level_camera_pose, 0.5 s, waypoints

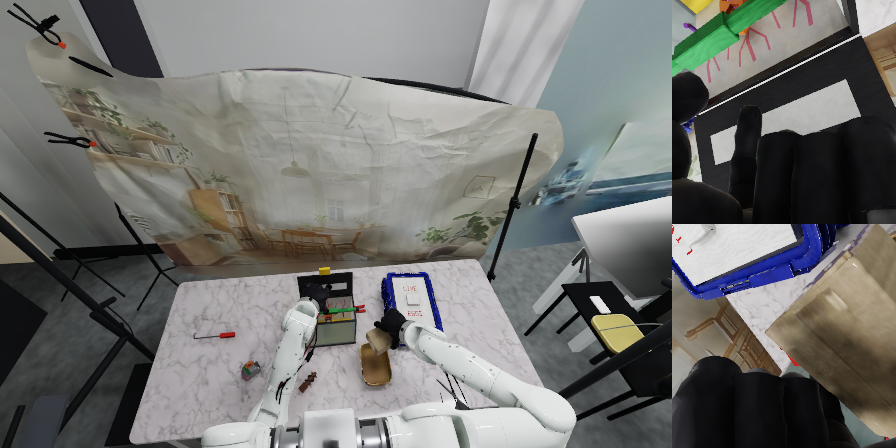R 189 1118 528, 0 100 0, 45 0 -89, 73, tips -46 -101 203, -30 -201 203, -30 -137 94, -13 -136 82, 2 -128 80. L -67 1064 618, 31 95 3, -10 0 100, 34, tips -37 147 187, -25 178 183, -29 139 86, -18 136 76, 1 131 70. Camera 1337, -1 71 70, 100 2 0
R547780382500600500545500411073t500500500i500500500m500500500r500500500l500500500 L483766405531595503490500600034t500500500i500500500m500500500r500500500l500500500

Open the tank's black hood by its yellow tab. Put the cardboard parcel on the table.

R522784365500600500571500429056t499499500 L483767404531595503490500600036
